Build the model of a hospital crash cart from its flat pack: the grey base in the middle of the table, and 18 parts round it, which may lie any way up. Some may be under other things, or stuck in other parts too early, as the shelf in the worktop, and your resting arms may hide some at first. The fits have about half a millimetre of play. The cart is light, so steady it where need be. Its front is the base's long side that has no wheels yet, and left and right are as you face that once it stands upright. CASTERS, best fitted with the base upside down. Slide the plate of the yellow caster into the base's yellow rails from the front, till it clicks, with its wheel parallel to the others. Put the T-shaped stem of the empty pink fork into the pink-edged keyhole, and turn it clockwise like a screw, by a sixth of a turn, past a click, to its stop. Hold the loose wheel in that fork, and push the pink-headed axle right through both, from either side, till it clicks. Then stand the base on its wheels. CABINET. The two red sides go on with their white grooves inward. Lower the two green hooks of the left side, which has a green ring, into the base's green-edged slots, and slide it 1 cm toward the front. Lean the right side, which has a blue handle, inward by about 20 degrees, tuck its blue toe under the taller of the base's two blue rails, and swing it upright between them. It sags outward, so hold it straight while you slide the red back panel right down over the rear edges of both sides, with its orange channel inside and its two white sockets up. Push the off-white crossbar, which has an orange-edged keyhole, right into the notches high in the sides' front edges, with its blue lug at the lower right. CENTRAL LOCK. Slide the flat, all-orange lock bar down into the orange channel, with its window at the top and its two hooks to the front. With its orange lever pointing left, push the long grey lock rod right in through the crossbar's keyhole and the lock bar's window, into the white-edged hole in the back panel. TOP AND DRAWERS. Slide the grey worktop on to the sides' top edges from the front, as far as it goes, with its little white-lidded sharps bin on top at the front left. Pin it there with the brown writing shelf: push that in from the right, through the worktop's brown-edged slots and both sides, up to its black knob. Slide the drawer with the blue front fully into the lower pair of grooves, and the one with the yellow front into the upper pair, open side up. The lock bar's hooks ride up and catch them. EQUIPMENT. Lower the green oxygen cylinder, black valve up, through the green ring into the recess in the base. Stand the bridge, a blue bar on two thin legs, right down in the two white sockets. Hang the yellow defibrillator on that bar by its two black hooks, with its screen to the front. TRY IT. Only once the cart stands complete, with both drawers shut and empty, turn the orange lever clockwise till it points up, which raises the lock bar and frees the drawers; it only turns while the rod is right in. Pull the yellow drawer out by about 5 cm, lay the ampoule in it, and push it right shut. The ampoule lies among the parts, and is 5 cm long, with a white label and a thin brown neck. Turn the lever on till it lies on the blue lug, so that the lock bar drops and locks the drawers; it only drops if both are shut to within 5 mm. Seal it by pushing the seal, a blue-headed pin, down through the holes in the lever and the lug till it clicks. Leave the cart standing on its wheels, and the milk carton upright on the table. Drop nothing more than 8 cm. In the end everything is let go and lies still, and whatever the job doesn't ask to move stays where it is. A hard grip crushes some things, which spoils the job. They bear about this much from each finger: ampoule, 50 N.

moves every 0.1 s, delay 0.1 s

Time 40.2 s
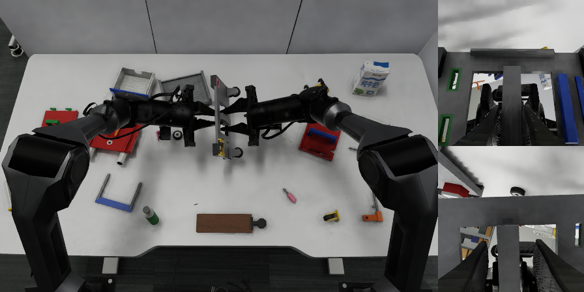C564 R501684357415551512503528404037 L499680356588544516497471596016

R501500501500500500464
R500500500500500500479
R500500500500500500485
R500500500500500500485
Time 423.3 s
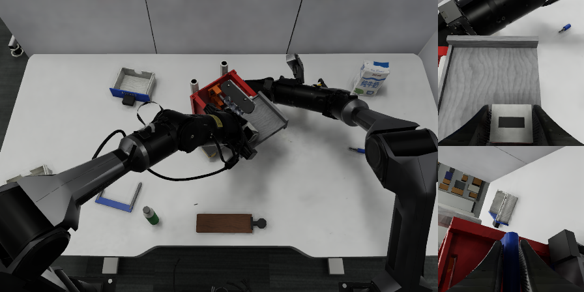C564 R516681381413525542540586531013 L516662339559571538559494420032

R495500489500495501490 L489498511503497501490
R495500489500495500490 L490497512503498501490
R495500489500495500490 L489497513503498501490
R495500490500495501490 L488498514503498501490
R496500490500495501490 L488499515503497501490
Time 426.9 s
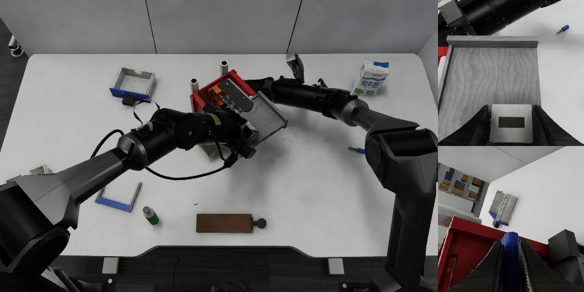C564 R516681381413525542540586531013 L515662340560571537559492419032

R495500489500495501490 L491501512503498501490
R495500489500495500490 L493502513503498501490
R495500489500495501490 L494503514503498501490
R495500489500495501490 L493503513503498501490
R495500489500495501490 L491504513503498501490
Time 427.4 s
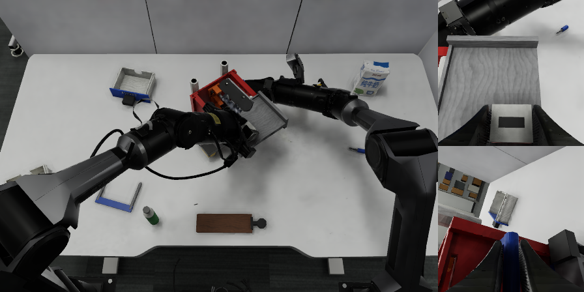C564 R516681381413525542540586531013 L515662340560571536558492419032

R495500489500495501490 L489503512503497501490
R495500489500495501490 L488503511504497501490
R495500489500495500490 L488501511504497501490
R495500489500495501490 L488500511504497501490
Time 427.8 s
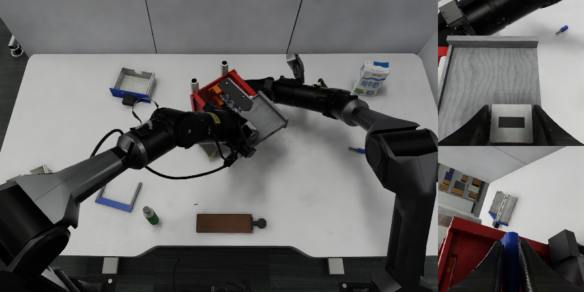C564 R516681382413525542540586531013 L515662340561571536558491419032

R495500489500495501490 L489498511503498501490
R495500489500495500490 L490498512503498501490
R495500489500495501490 L492498513503498501490
R495500489500495501490 L493499514503498501490
R495500489500495501490 L493501514504498501490
R495500489500495500490 L494502515504497501490
R495500489500495500490 L492502515504497501490
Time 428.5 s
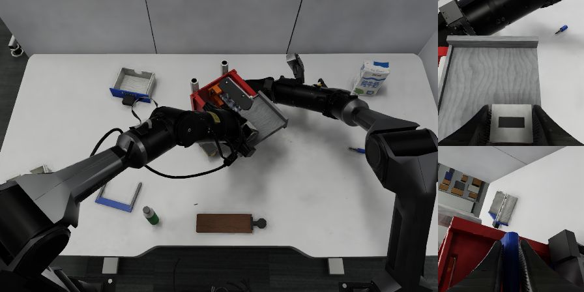C564 R516681382413525542540586531013 L515662340561571535558491419032

R495500489500495501490 L490502516504497501490
R495500489500495501490 L489502516504497501490
R495500489500495501490 L488502516504497501490
R495500489500495501490 L487502517504497501490
R495500489500495501490 L487502517504498501490
R494500489500495501490 L487502517504497501490
R494500489500495500490 L487503517504497502490
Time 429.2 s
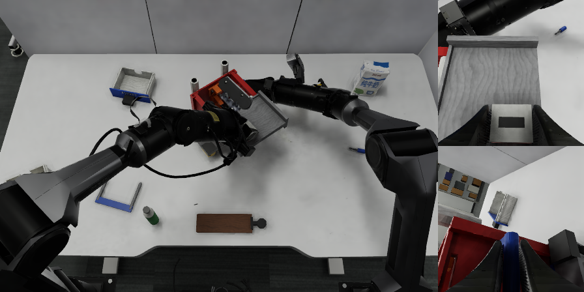C564 R516681382413525542540586531013 L515662340561571535558490419032

R494500488500495500490 L487503516505497502490
R494500488500495501490 L487503516505497502490
R495500488500495501490 L487503516505497502490
R494500488500495500490 L487503516505497502490
R494500488500495500490 L487503516505497502490
R494500488500495501490 L487503516504497502490
R494500488500495501490 L489503514504497502490
R494500488500495500490 L492503512504497502490
R494500488500495500490 L492503512504497502490
R494500488500495501490 L493502510504497501490
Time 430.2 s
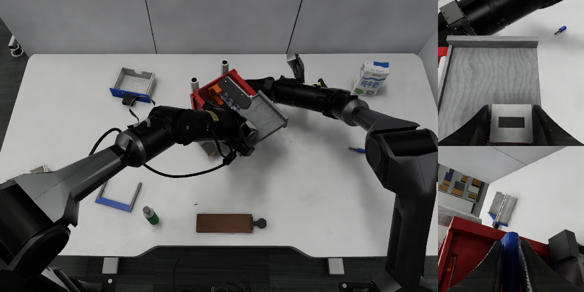C564 R516681382413525543540586531013 L515662340561571535558490419032

R494500488500495501490 L495502508503497501490
R494500488500495500490 L494501507503498500490
R494500488500495500490 L494500507502498499490
R494500488500495501490 L494500507
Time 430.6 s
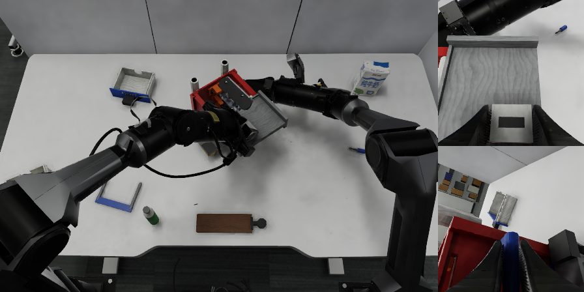C564 R516681382413525543540586531013 L515662340561571535558491419032

R495500489500495501490 L494501507
R495500489500495501490 L494501507502498500490
R494500489500495501490 L494501507503498501490
R494500489500495501490 L494500507503498501490
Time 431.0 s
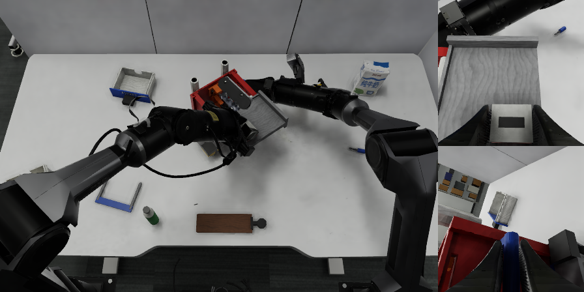C564 R516681382413525542540586531013 L515662340562571535558490419032

R495500489500495501490 L494501507502498500490
R495500489500495501490 L494501507503498501490
R495500489500495501490 L494500507503498501490
R495500489500495501490 L493501508
R494500489500495501490 L492501509503499500490
R495500489500495501490 L492501510
R495500489500495501490 L492501510503499501490
R495500489500495501490 L491501511503498501490
R495500489500495501490 L491502511504498502490
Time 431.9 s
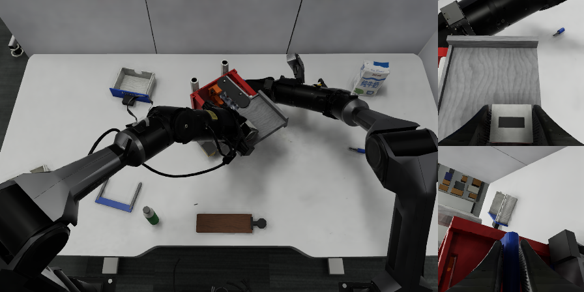C564 R516681382413525542540586531013 L515661340562570534557488419032

R494500489500495501490 L489503511504498502490
R495500489500495501490 L488503510504498502490
R495500489500495501490 L488501510504498502490
R494500489500495501490 L488500510504498502490
R494500489500495501490 L490499511504498502490
R495500489500495501490 L491498511504498502490
R495500489500495501490 L493498512504498502490
R495500489500495501490 L494500514504498501490
R495500489500495501490 L494501514504498501490
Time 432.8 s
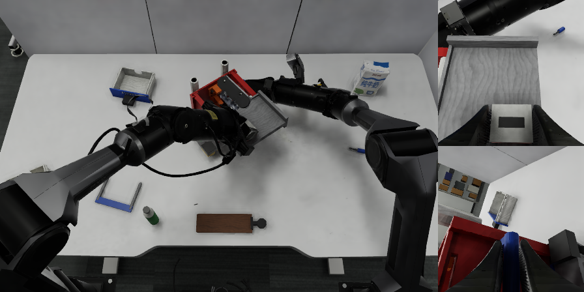C564 R516681382413525542540586531013 L515661340562571534557489419032

R495500489500495501490 L494503514504498501490
R495500489500495501490 L492504514504498501490
R495500489500495501490 L491505513504498501490
R495500489500495501490 L489505513505498501490
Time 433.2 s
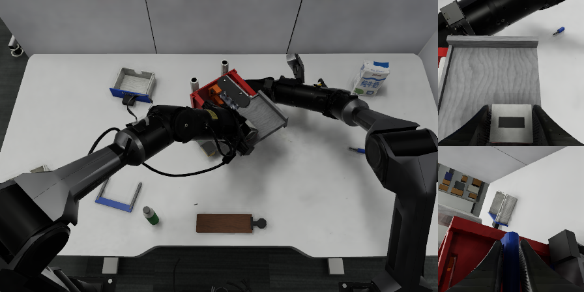C564 R516681382413525542540586531013 L515661340562571534557488419032

R495500489500495501490 L488504512505498502490
R495500489500495501490 L488504512505498502490
R495500489500495501490 L488504513505498502490
R495500489500495501490 L488504514505498502490
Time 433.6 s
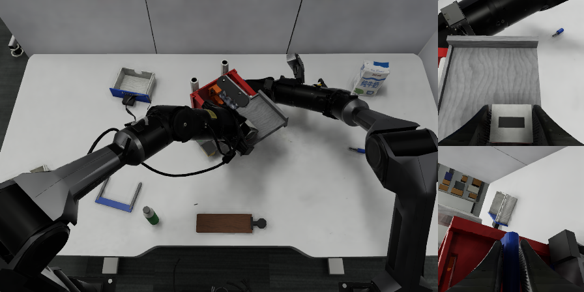C564 R516681382413525542540586531013 L515661340563570534557488419032

R495500489500495501490 L487503515504498502490
R495500489500495501490 L487503516504498503490
R495500489500495501490 L487503517504498503490
R494500489500495501490 L488503517504498503490
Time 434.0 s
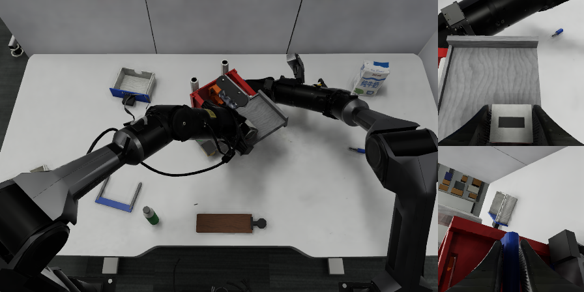C564 R516681382413525542540586531013 L515661340563570533557487419032

R495500489500495501490 L488503516505498503490
R495500489500495501490 L488503516505497502490
R495500489500495501490 L488504516505497502490
R495500489500495501490 L488504516505498503490
R495500489500495501490 L488504516505498503490
R495500489500495501490 L488504516505497502490
R495500489500495501490 L488503516505497502490
R495500489500495501490 L490503514505497502490
R495500489500495501490 L492504512505497502490
R495500489500495501490 L492504512505497502490
R495500489500495501490 L494503510505497502490
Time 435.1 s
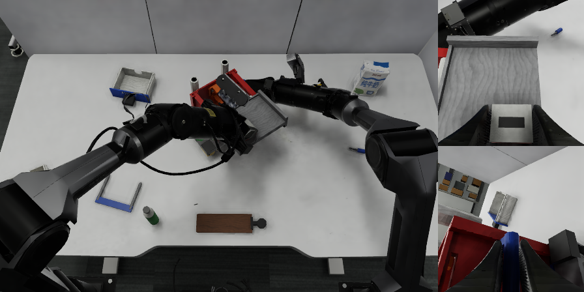C564 R516681382413525542540586531013 L515661340563570532556487419032

R495500489500495501490 L496503508504497502490
R495500489500495501490 L495502508503498501490
R495500489500495501490 L493501507502498500490
R494500489500495501490 L493501507
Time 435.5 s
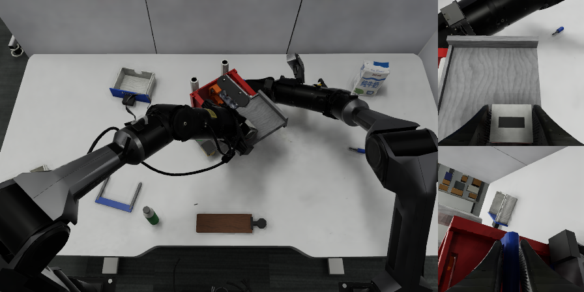C564 R516681382413525542540586531013 L515661340563571533557488418032

R494500489500495501490 L493501508
R495500489500495501490 L493501508502498500490
R495500489500495501490 L493501507502498500490
R495500489500495501490 L493502507503498501490
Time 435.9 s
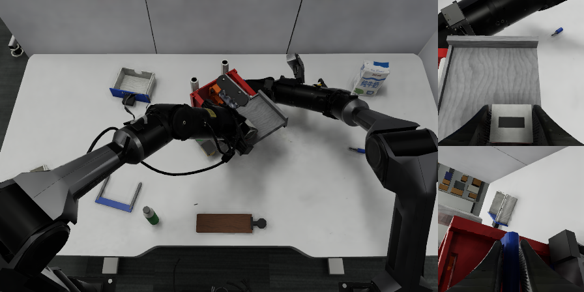C564 R516681382413525542540586531013 L515661340563570533557487419032

R495500489500495501490 L493502508503498501490
R495500489500495501490 L494501507503498501490
R495500489499495501490 L493502507503498501490
R495500489499495501490 L493502508503498500490
R495500489499495501490 L492502509503498500490
R495500489499495501490 L492502510503498501490
R494500489499495501490 L491502510503498501490
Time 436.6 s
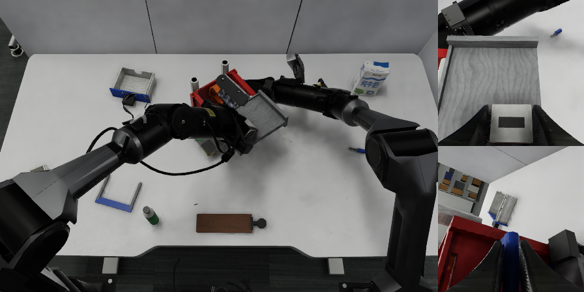C564 R516681382413525542540586532013 L515661341564570533557486419032

R494500489499495501490 L491503510503498501490
R495500492499497501490 L497505502502501502490
R496500492499497501490 L497503501503502502490
R496500492499497501490 L497501501503502503490
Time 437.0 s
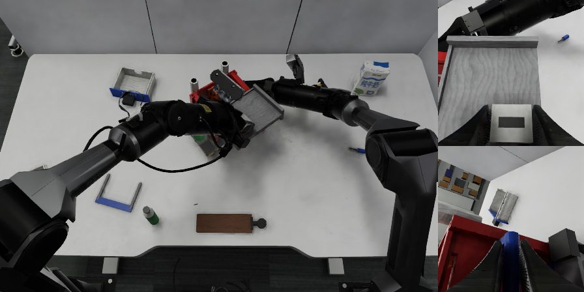C564 R516681381412525541540586533013 L513660343563569535560486421032

R496500492499497501490 L499502502503502503490
R496499492499497501490 L501503502503502503490
R496499493499497501490 L501505502504503503490
R496500493499497501490 L501507502504503503490
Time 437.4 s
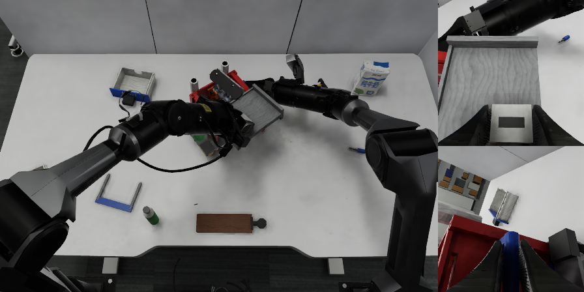C564 R516681381412525541540586533013 L513660344563569536560485422032

R496500493499497501490 L499508502504503503490
R496499493499497501490 L497508501504503503490
R496499493499497501490 L496508501504503503490
R496500493499497501490 L494507500504502503490
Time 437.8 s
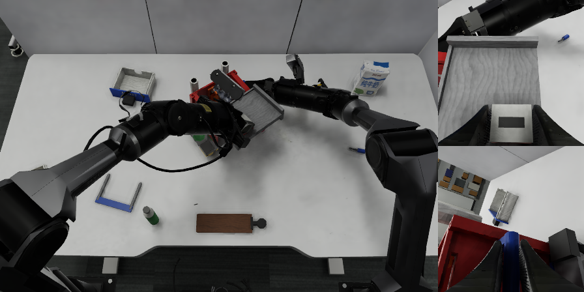C564 R516681381412525541540586533013 L513660343563569535559486421032

R496499493499497501490 L494505500503502503490
R496499493499497501490 L494503500503501503490
R496499493499497501490 L495502501503502503490
R496499493499497501490 L497501501503502503490
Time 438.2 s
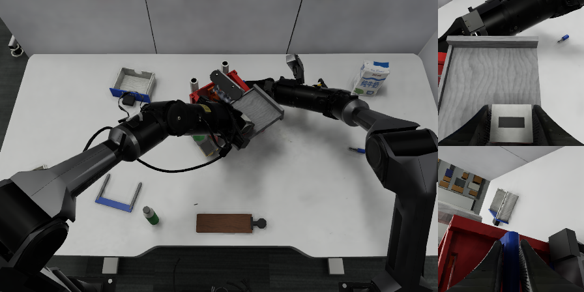C564 R516681381412525541540586533013 L513660343564568535559486421032

R496500493 L496501502503502503490
R496499493 L495502504503502503490
R496499493 L495503504503502503490
R496499493 L495504505503502503490
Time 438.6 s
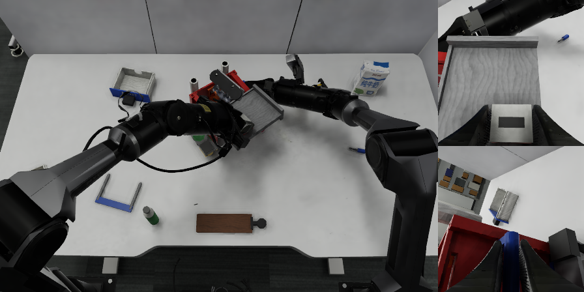C564 R516681381412525541540586533013 L513660343564569535559485421032

R496500493 L495504506503502503490
R496500493 L495505506504502503490
R496499493 L495505506504502503490
R496499493 L495505506504502503490
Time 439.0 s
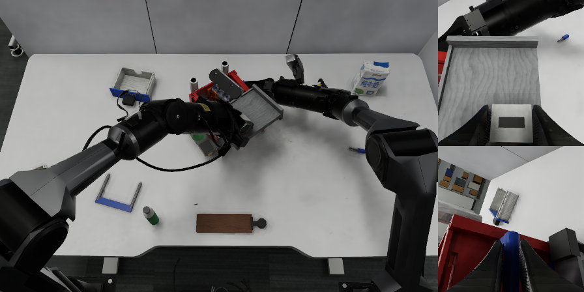C564 R516681381412525541540586533013 L513660344564569535559485421032

R496499493 L495505506504502503490
R496499493 L495505506504502503490
R496499493 L495505506504502503490
R496499493 L495505506504502503490
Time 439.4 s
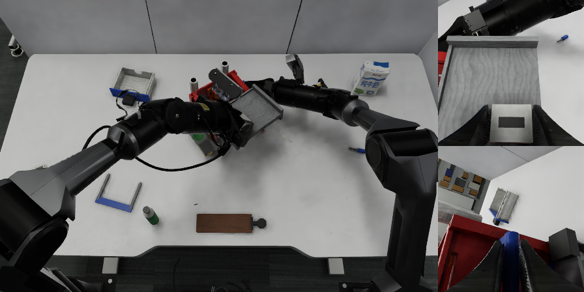C564 R516681381412525541540586533013 L513660344564569534559484421032

R496500493 L495505506504502504490
R496499494 L495505506505502504490
R496499493 L497505503504502504490
R496499493 L499504500504502504490
R496500494 L501503498504502504490
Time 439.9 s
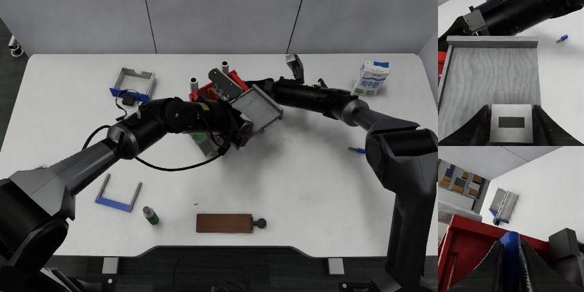C564 R516681381412525541540586533013 L512660344564569534559484421032

R496500493 L502502496504502503490
R496499493 L503502495503502502490
R496499494 L504501493502502501490
R496499494 L506501491
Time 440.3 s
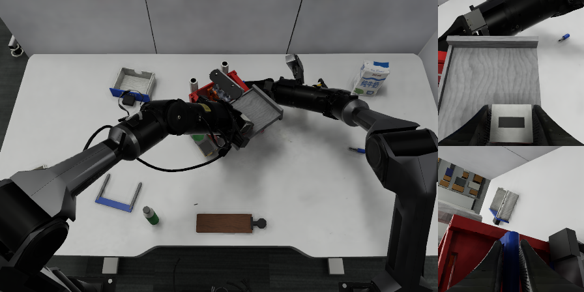C564 R516681380412525541540586533013 L513660343563569535560485421032

R496499494 L507500489501502500490
R497499494 L508500487500502500490
R497499495 L509500485499502499490
R497500496 L509501484501504501490
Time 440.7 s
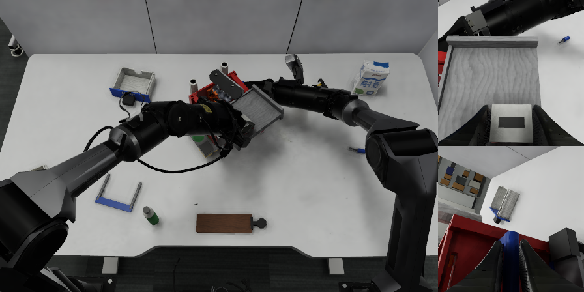C564 R516681380412525540539586533013 L513660343563569536561484423032

R497500496 L507502483503505503490
R498500497 L506504482504506505490
R498500498 L506504481505507506490
R498500499 L505504482505507506490
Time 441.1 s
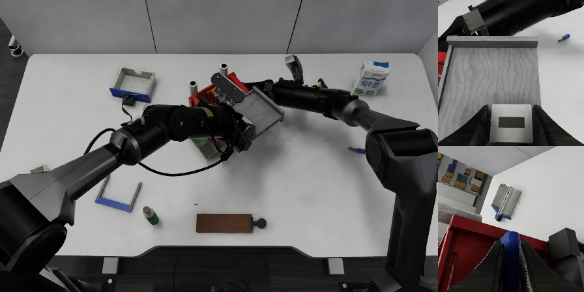C564 R515681379411525538539586534013 L513660342562569536561487422032

L504504482505507505490
L505503484504505504490
L505502486502504502490
L505501487501504502490
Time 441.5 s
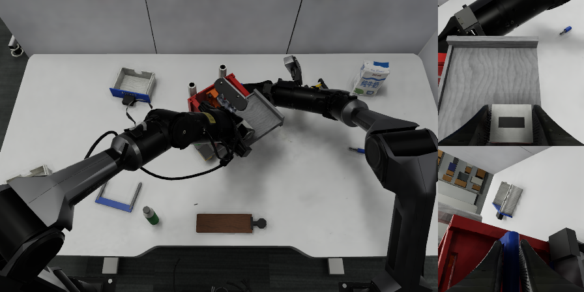C564 R515681378411525538538586534013 L513661340560570538559493420032

L505501487501504501490
L505501487500504501490
L505501488500504501490
R501500501 L505501488500504501490
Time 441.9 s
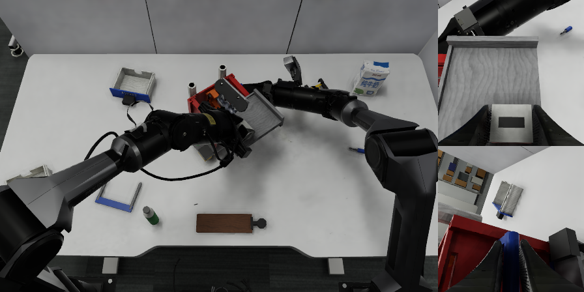C564 R515681378411525537538586534013 L513661340560570539559494420032

R502500502 L504503490499503501490
R502500502 L503504492
R502500503 L501504495
R502500503 L500503497
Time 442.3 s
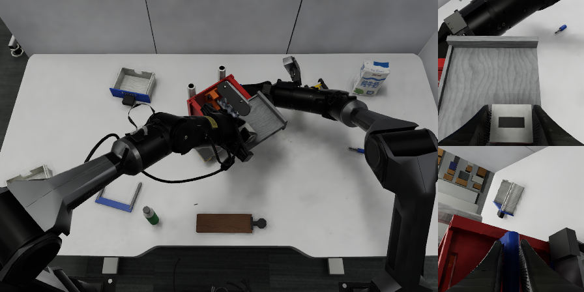C564 R514681378410525537537586534013 L514661338561570538557495418032

R502500502 L500503498
R502500502 L500502498
R502500502 L500502498
R502500502 L500501498
R502500502
R502500502
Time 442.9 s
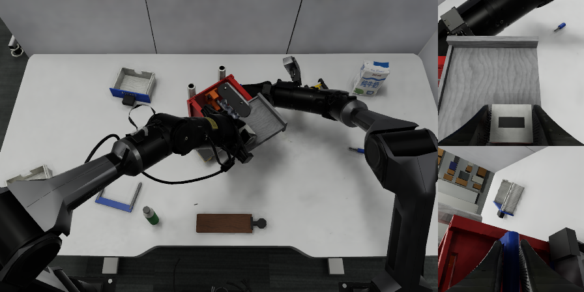C564 R514681378410525537537586534013 L514661337561570537557495418032

R502500502
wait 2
L500501499501499501490
L500502498502498502490
L500502497503497503490
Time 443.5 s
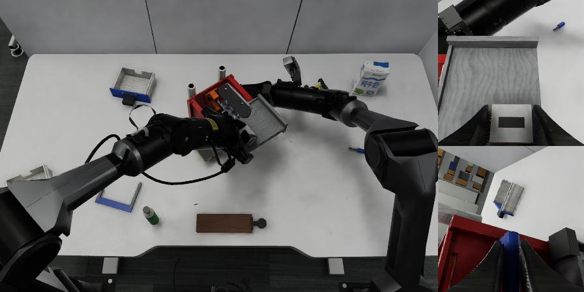C564 R514681378410525537538586534013 L514662337560571537557494418032

L499501499505496502490
L499499501505496501490
L499499502505497501490
L499498505504498500490
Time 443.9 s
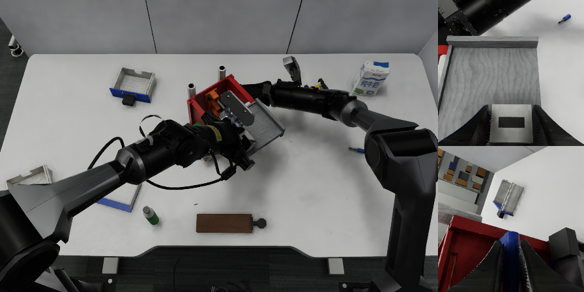C564 R514681378410525537538586533013 L514663335556573540559499419032

L498498507503498499490
L498497507503499499490
L499497507
L499497507
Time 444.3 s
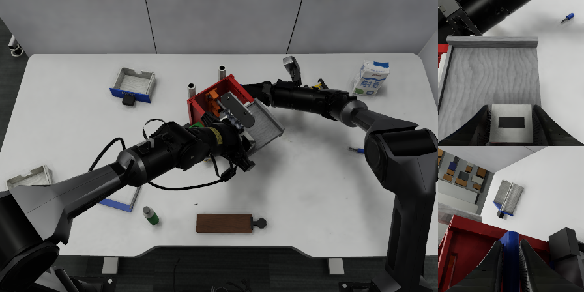C564 R514681378410525537538586533013 L514664335555573541560500420032

L499497506
L499497506
L499497506
L499497506
L500497505
L500497504
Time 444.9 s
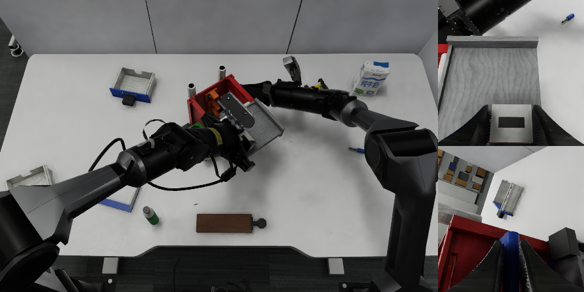C564 R514681378410525537538586533013 L514664335555572542560501420032

L499497504
L499497504
L500497504
L500497504
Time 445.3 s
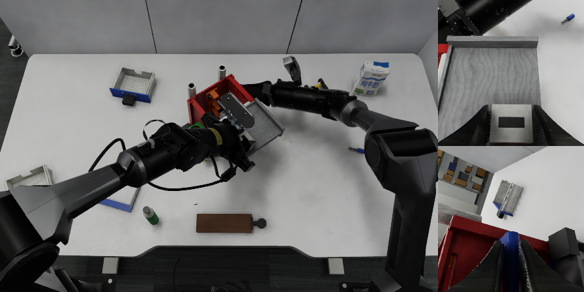C564 R514681378411525537538586533013 L514664335555572542560501420032

L499497504
L499497503
L500497503
L500498503
L500498503
L500498503
L499498502
L499498502
L502498500
L505498497
L506496497
L506494496501500498490
L505492496
L504497489498502501490
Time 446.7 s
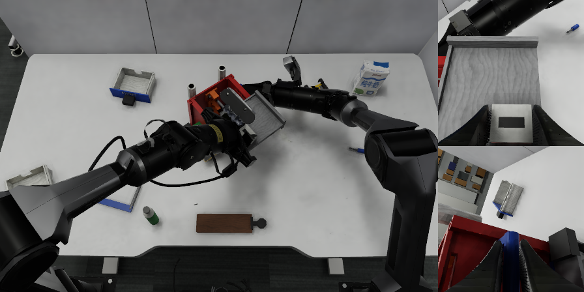C564 R514681378411525537538586534013 L514661338556568547562503421032

L504504484495502503490
L503508483494502503490
L501511484494503504490
L499511486494503504490
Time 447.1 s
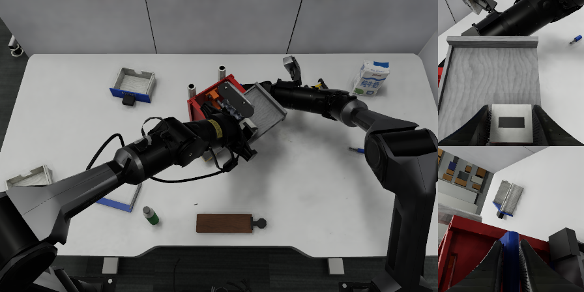C564 R514681378410525537538586534013 L514658340557566549563503422032

L498512487494503504490
L498512488494503504490
L500512485494503503490
L502512483493504503490
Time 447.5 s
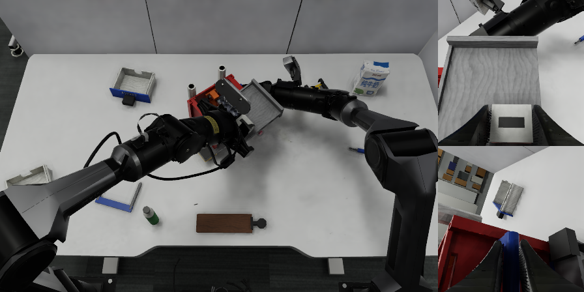C564 R514681378410525537538586534013 L513657342556566550563504423032

L504514481493504503490
L504517481493504504490
L504518480493504504490
L504520480493503504490
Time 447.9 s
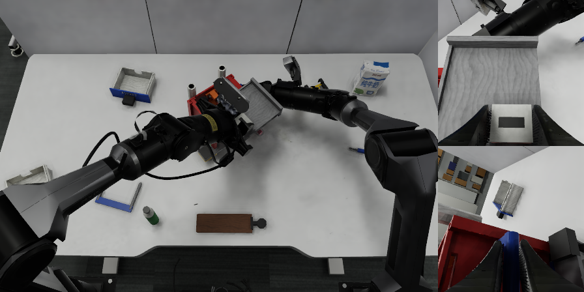C564 R514681378410525537538586534013 L512657342557566550563504423032

L504520481493503504490
L504520481493503504490
L504520480493503504490
L504520480493503504490
L504520480493503504490
L504520480493504504490
